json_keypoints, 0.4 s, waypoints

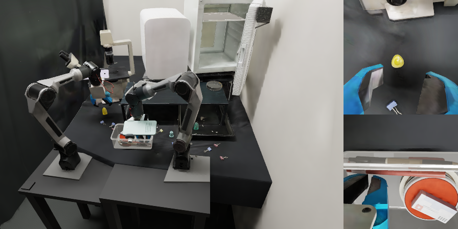R 121 -77 17, 10 -1 -100, -1 100 -2, 7. L 345 195 89, 49 8 -87, 23 -97 4, 52. Camera -714 -240 786, 81 2 -58, 3 -100 1
{"right": {"points": [109.7, -75.5, 135.9, 121.4, -90.9, 16.7, 121.1, -63.7, 16.3]}, "left": {"points": [286.2, 185.7, 193.7, 352.9, 159.9, 90.8, 336.6, 230.2, 87.9]}}

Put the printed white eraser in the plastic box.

{"right": {"points": [115.6, -76.0, 149.9, 127.4, -90.3, 30.6, 127.1, -63.9, 30.4]}, "left": {"points": [301.3, 190.6, 178.8, 367.9, 165.7, 75.7, 351.2, 235.4, 73.0]}}
